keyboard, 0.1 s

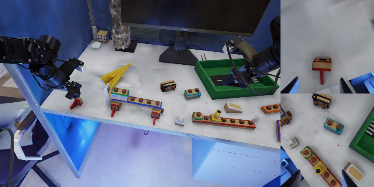R 290 349 419, -36 85 38, 75 2 66, 53. L -243 465 464, 19 93 33, 84 2 -54, 53. Camera 536, 2 71 71, 100 -3 0

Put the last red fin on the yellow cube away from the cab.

L> f2
